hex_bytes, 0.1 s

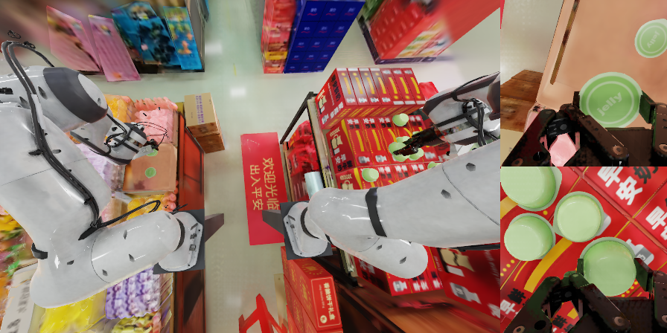R 755 641 267, 0 100 0, -72 0 -70, 61. L -568 905 329, 0 100 -1, -90 0 -44, 68. Camera 1094, 5 97 26, 100 -5 0

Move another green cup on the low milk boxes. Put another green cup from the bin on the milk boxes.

7D27A27FC7FC7F774FC23800800800800800800ACE
